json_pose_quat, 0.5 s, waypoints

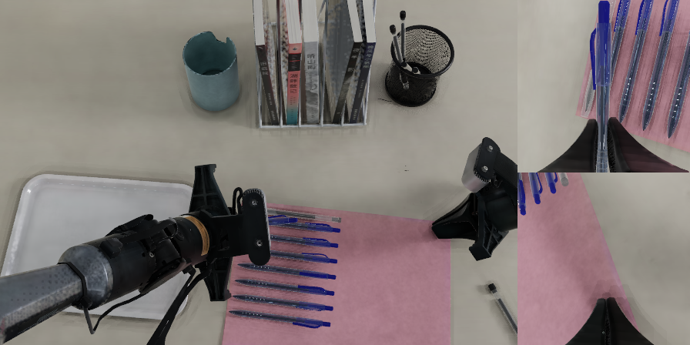R 288 -240 14, -5 70 -72, 80 -40 -45, 0. L 274 44 63, 42 -36 -83, -90 -11 -41, 7. Camera 3 -4 853, 40 2 -92, 1 -100 -2
{"right": {"position": [0.288, -0.240, 0.014], "rotation": [0.347, -0.824, -0.423, -0.147], "gripper": 0.000}, "left": {"position": [0.274, 0.044, 0.063], "rotation": [0.018, -0.687, 0.666, -0.290], "gripper": 0.007}}

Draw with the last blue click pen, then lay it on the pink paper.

{"right": {"position": [0.287, -0.243, 0.011], "rotation": [0.336, -0.828, -0.426, -0.141]}, "left": {"position": [0.275, 0.038, 0.067], "rotation": [0.011, -0.688, 0.660, -0.302], "gripper": 0.000}}
